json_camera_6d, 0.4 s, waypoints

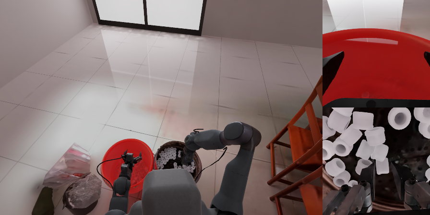R 170 394 1254, -8 62 78, -95 -28 12, 24. L -202 319 1266, 11 -50 86, 99 9 -7, 101. Camera 1503, -1 -68 -74
{"right": {"position": [0.170, 0.394, 1.254], "rotation": [-0.289, 0.738, -0.609, -0.954, -0.276, 0.119], "gripper": 0.024}, "left": {"position": [-0.202, 0.319, 1.266], "rotation": [0.039, -0.861, -0.507, 0.993, 0.088, -0.074], "gripper": 0.101}}

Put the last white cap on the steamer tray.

{"right": {"position": [0.170, 0.392, 1.256], "rotation": [-0.284, 0.744, -0.605, -0.956, -0.269, 0.117], "gripper": 0.005}, "left": {"position": [-0.202, 0.319, 1.266], "rotation": [0.039, -0.861, -0.507, 0.993, 0.088, -0.074], "gripper": 0.101}}
